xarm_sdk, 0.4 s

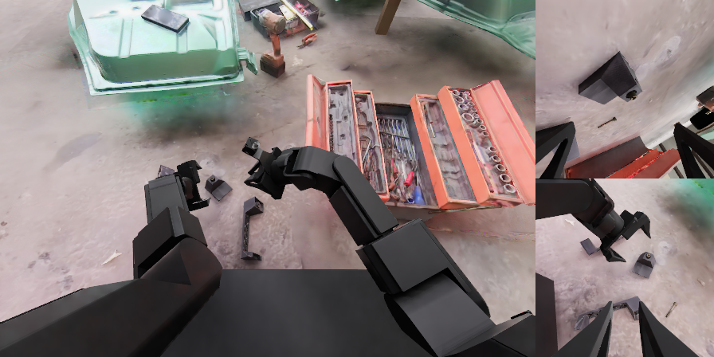R 506 69 287, 22 72 -66, 95 -31 -2, 25. L 587 240 105, 54 -29 -79, 84 29 47, 99. Base. Camera 219 27 792, 49 0 -87, 0 -100 0
right.set_servo_cartesian([506.2, 68.5, 287.0, -178.7, -48.9, 71.2])
right.set_gripper_position(212)
left.set_servo_cartesian([587.4, 239.7, 105.4, 149.4, 23.5, 95.9])
left.set_gripper_position(844)
base.move(0.0, 0.0, 0.0)

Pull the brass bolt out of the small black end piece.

right.set_servo_cartesian([504.4, 70.0, 281.4, -178.2, -49.0, 70.8])
right.set_gripper_position(209)
left.set_servo_cartesian([591.2, 239.6, 104.4, 149.2, 23.6, 95.8])
base.move(-0.1, 0.0, 0.0)
